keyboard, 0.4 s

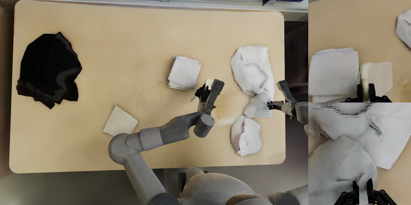R 803 1339 37, -5 98 19, 96 -1 29, 11. L 370 1154 104, 25 70 66, 95 -5 -31, 9. Camera 1403, 11 99 3, 99 -11 0

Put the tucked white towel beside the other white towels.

R> d30 f16 s4 k1 x11 L> a31 f45 w59 k12 e1 j7 x9
